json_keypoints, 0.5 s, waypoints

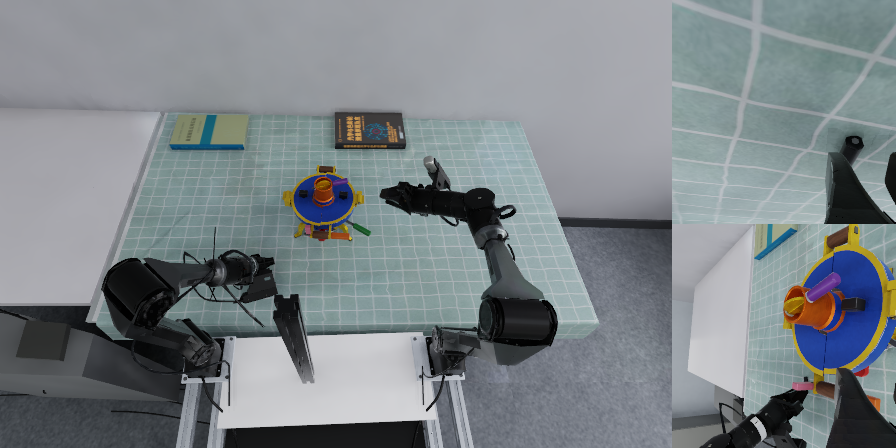R 312 -150 270, 46 75 -48, 6 -56 -82, 25. L 238 221 33, 48 14 -87, -27 96 0, 26. Camera -194 -8 968, 52 -2 -85, -1 -100 2
{"right": {"points": [257.0, -240.0, 327.8, 310.7, -137.5, 288.8, 313.2, -162.8, 251.7]}, "left": {"points": [180.6, 205.2, 137.0, 231.8, 243.4, 32.9, 244.1, 199.4, 32.8]}}

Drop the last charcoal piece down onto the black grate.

{"right": {"points": [257.1, -240.2, 327.8, 310.8, -137.6, 289.1, 313.3, -163.1, 251.6]}, "left": {"points": [188.2, 206.1, 121.5, 239.1, 245.0, 17.5, 252.1, 200.8, 17.5]}}
